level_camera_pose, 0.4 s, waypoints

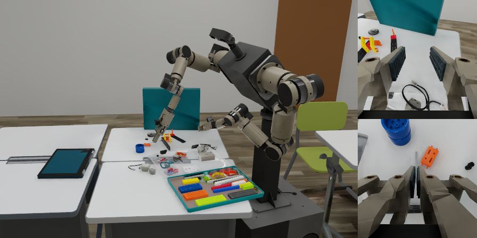R -134 789 1820, -45 88 -15, -32 0 95, 3. L 137 727 1833, -34 46 82, 93 1 38, 38. Camera 833, 0 34 94, 100 0 0
R467697705455588485468500595003 L534682708466546582593501538038

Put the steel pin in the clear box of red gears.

R467697705456588484467500594000 L534682708466546582593501538039
